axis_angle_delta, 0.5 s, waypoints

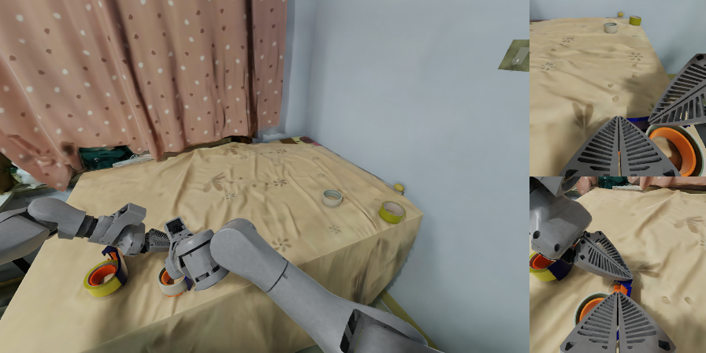R 460 287 88, 53 46 -71, 65 -76 0, 0. L 514 312 73, 30 -69 -66, -92 -39 0, 0. Base. Camera 48 25 645, 84 0 -55, 0 -100 -1

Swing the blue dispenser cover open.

right position: 1.1 1.1 -1.9; rotation: 0.77 0.63 -0.02 0.7
left position: -0.2 0.2 -0.4; rotation: 0.82 0.56 -0.11 0.6
